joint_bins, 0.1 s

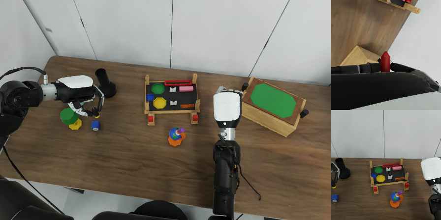R joints -10 5 0 -15 -128 -4 1, 502 -181 155, 73 -17 -67, 66 45 60, 16, tips -53 136 168, -51 168 164, -39 119 98, -57 126 97, -77 128 95. L joints -27 64 -8 -17 0 3 -61, 360 268 185, -46 -44 -77, 74 -67 -6, 15, tips 54 137 169, 50 172 162, 41 124 102, 57 127 100, 77 129 98. Camera 37 -9 846, 48 6 -88, 13 -99 0

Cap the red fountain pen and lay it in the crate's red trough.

133 118 137 123 128 123 113 0 128 128 128 128 128 128 128 128 128 128 128 128 128 128 128 115 118 120 130 124 128 123 0 128 128 128 128 128 128 128 128 128 128 128 128 128 128 128
